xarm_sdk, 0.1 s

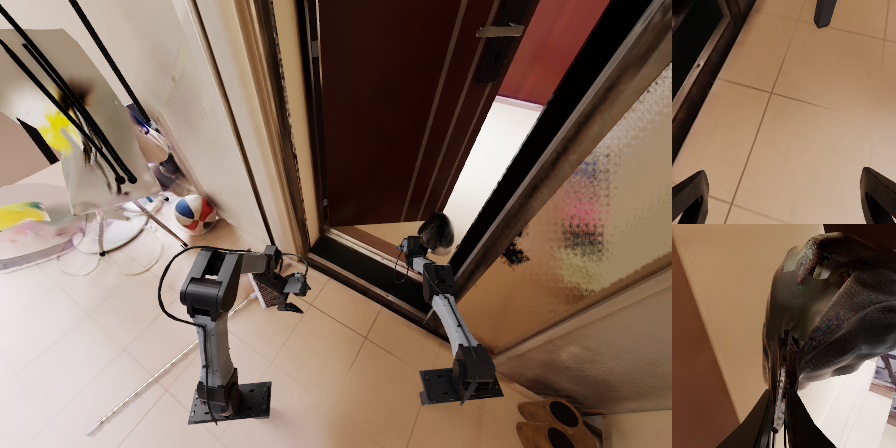R 620 -454 111, 58 -58 -57, 43 -38 82, 9. L 291 127 364, -23 -68 -69, -95 30 2, 85. Camera -91 27 1242, 63 -3 -78, -7 -100 -1
right.set_servo_cartesian([619.6, -453.6, 111.2, 125.1, 1.3, 46.2])
right.set_gripper_position(80)
left.set_servo_cartesian([290.8, 127.0, 364.0, 178.7, -46.0, -106.7])
left.set_gripper_position(739)

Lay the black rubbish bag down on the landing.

right.set_servo_cartesian([621.5, -453.5, 113.0, 124.8, 1.0, 46.2])
right.set_gripper_position(392)
left.set_servo_cartesian([290.7, 126.9, 364.1, 178.8, -46.1, -106.8])
left.set_gripper_position(746)
